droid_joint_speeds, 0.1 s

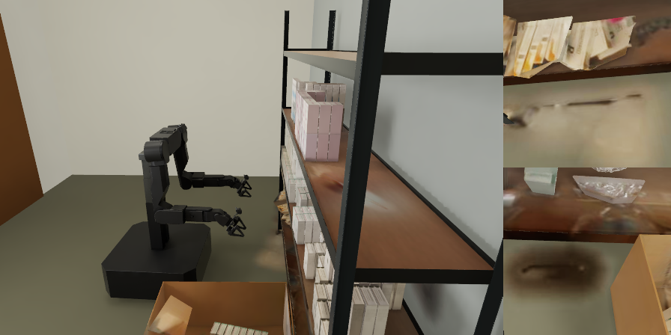R joints -5 8 0 -86 -1 0 34, 602 -267 -140, 83 -8 -54, -2 -99 12, 99. L joints 5 -8 1 86 0 1 -35, 599 277 -138, 83 11 -55, 4 -99 -13, 99. Torso joints 180. Base. Camera 768 -1913 854, -7 94 -34, 100 7 0

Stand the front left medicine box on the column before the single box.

[0.00, 0.00, 0.00, 0.00, 0.00, 0.00, 0.00, 0.01, 0.00, 0.00, 0.00, 0.00, 0.00, 0.00, 0.00, 0.01, 0.000, 0.047, -0.011, 0.05]
